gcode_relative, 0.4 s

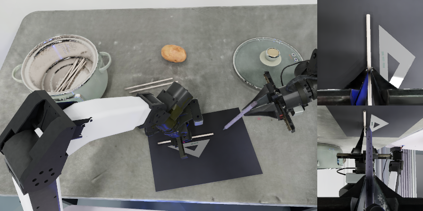R 316 -160 138, -21 88 -42, -97 -23 1, 9. L 289 -11 15, 9 -40 -91, -97 -23 1, 3. Camera -3 6 720, 49 9 -87, 7 -100 -7

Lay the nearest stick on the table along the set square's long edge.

T1 G91 G1 X0.0 Y0.0 Z0.0 A0.0 B0.0 C0.0 S0.0
T2 G91 G1 X-0.2 Y0.7 Z-0.4 A-0.4 B0.1 C0.2 S18.4
